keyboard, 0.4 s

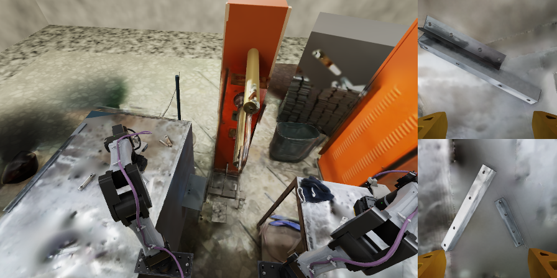R 585 680 229, 10 99 5, 97 -8 -25, 57. L -327 744 474, -10 97 23, 95 16 -25, 56. Camera 852, 1 76 65, 100 -2 0

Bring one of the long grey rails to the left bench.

R> d11 f48 w12 k1 e14 j4 x5
